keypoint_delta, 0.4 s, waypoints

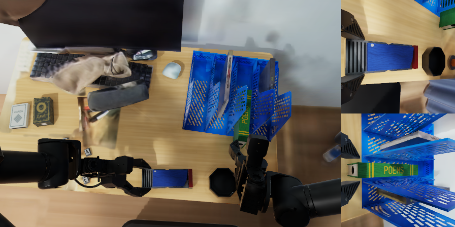R 235 947 229, 10 76 65, 99 -1 -15, 41. L -79 1042 137, 64 77 1, 0 1 -100, 64. Camera 1071, 0 94 34, 100 0 0

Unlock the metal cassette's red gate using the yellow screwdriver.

R500500500496500501504500499 L499503499500500540501501458
